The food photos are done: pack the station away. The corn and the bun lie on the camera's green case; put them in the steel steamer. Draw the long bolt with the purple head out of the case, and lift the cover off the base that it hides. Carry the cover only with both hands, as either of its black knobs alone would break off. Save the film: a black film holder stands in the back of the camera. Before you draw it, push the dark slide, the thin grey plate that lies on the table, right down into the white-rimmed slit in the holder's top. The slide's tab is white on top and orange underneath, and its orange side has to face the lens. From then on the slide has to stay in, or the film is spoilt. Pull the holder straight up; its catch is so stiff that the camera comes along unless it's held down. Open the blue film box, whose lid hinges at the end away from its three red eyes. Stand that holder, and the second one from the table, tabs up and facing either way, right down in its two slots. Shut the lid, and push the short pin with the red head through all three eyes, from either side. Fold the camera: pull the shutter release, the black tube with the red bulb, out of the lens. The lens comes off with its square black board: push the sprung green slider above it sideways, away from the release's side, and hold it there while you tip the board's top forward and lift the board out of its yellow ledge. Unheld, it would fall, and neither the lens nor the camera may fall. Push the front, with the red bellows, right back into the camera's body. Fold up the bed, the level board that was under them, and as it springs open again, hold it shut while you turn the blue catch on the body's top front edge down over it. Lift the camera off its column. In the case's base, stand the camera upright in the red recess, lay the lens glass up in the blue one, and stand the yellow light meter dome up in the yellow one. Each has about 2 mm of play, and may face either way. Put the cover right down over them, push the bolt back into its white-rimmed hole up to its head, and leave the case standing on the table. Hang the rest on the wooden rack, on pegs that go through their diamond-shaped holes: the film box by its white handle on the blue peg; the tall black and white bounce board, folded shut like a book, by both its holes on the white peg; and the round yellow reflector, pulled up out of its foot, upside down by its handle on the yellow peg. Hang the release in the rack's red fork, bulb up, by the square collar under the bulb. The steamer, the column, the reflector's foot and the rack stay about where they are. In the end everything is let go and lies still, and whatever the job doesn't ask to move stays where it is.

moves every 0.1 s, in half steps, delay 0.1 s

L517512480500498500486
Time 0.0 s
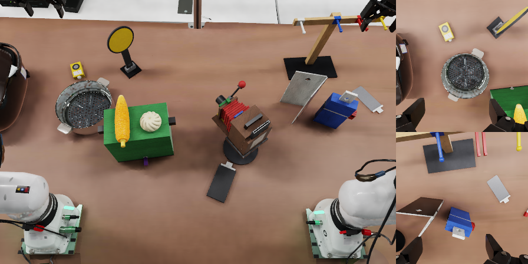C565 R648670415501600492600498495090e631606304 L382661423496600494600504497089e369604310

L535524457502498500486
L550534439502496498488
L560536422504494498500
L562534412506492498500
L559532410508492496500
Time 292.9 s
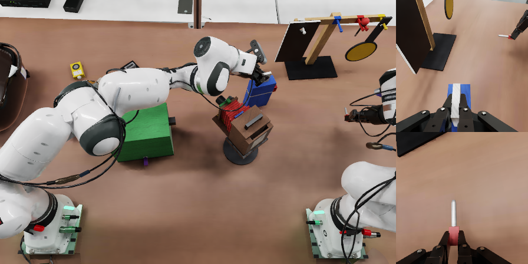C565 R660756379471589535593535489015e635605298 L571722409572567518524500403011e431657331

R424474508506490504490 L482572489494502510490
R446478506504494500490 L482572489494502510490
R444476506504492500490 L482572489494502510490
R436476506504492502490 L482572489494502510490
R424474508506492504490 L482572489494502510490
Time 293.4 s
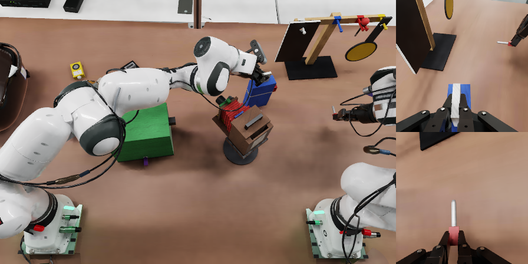C565 R646754380464587534592540495015e631604296 L571722409572567518524500403011e431657331

R446478508506494502490 L482572489494502510490
R444478506506492500490 L482572489494502510490
R438478506506492502490 L482572489494502510490
R424478506506490504490 L482572489494502510490
R446480506504492500490 L482572489494502510490
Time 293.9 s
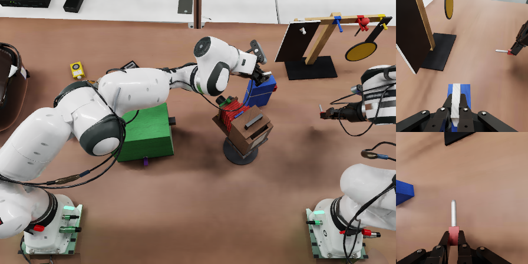C565 R631752381456584534589546501015e627604294 L571722409572567518524500403011e431657331

R444480506504492500490 L482572489494502510490
R438478508504492502490 L482572489494502510490
R424476508506492506490 L482572489494502510490
R444480508504494502490 L482572489494502510490
R442482508504494502490 L482572489494502510490
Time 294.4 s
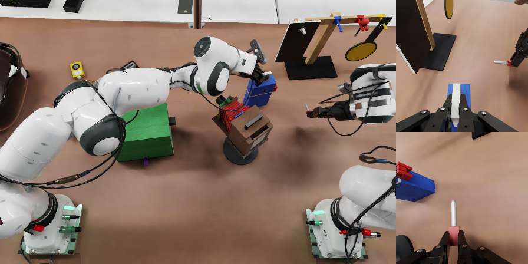C565 R617750381449580531586551508015e624604292 L571722409572567518524500403011e431657331

R436480508506492502490 L482572489494502510490
R424478510506492504490 L482572489494502510490
R444482510506494502490 L482572489494502510490
R442480518506492502490 L482572489494502510490
R445480524506492502490 L482572489494502510490
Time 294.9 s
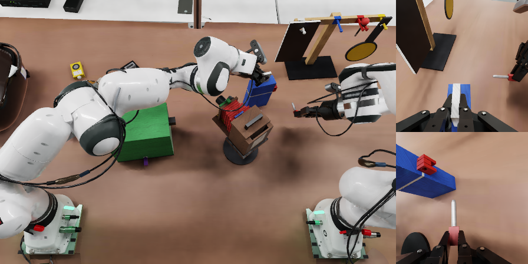C565 R603748381444577529582555514015e622604291 L571722409572567518524500403011e431657331

R443480530506494504490 L482572489494502510490
R445480532506494504490 L482572489494502510490
R461486529504496502490 L482572489494502510490
R473490537 L482572489494502510490
R481494543 L482572489494502510490
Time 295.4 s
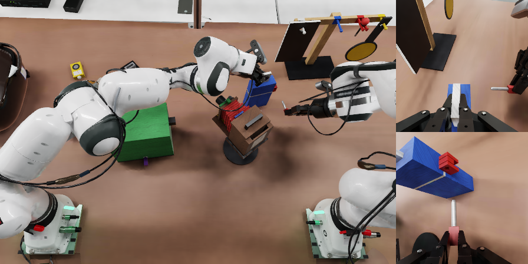C565 R593746382440575528580557519015e621604291 L571722409572567518524500403011e431657331

R485496546 L482572489494502510490
R485500544 L482572489494502510490
R487504544 L482572489494502510490
R489504542500504498490 L482572489494502510490
R491506542 L482572489494502510490
